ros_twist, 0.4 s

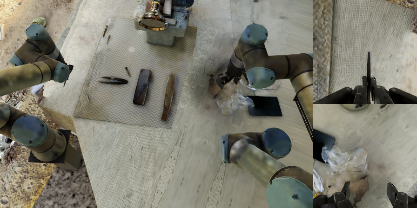R 247 -310 211, 0 0 -100, -42 91 0, 65. L 345 454 53, -3 -6 -100, 6 100 -6, 8. Camera -295 -17 1115, 43 1 -90, 5 -100 1

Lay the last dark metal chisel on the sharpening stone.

right_twist: {linear: {x: 0.000, y: 0.000, z: 0.000}, angular: {x: 0.00, y: 0.00, z: 0.00}}
right_gripper: {position: 0.066}
left_twist: {linear: {x: 0.031, y: -0.059, z: 0.013}, angular: {x: 0.03, y: -0.01, z: -0.07}}
left_gripper: {position: 0.000}
